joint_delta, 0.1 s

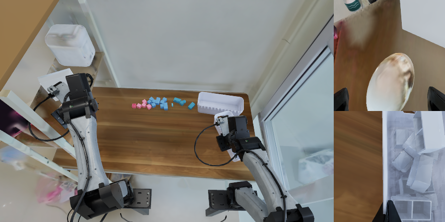R joints 8 56 38 -41 1 -13, 244 -198 106, 51 6 -86, 32 -94 13, 1. L joints 18 73 86 -64 -36 -24, 251 420 320, 29 72 -63, 86 -49 -17, 79. Camera -119 31 926, 52 3 -85, 2 -100 -3

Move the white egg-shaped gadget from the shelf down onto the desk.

R589527512505539581499 L524502478530529539501
